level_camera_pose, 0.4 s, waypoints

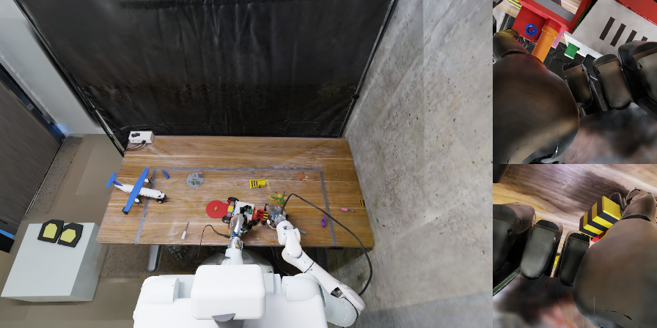R 126 1324 533, -25 97 6, -24 0 -97, 65, tips -35 -124 241, -33 -202 243, -7 -144 142, 13 -146 138, 32 -150 128. L 63 1284 530, 73 44 52, -57 -2 82, 67, tips -41 131 234, -42 210 235, -12 152 144, 5 158 133, 24 162 123. Camera 1373, 2 83 55, 100 -2 0
R532831383475597506476500403065t500500500i500500500m500500500r500500500l500500500 L516821383573544552443498582067t500500500i500500500m500500500r500500500l500500500

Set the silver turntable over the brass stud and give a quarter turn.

R534829383476597507475501403068 L513819381573545551444498583070t500501500
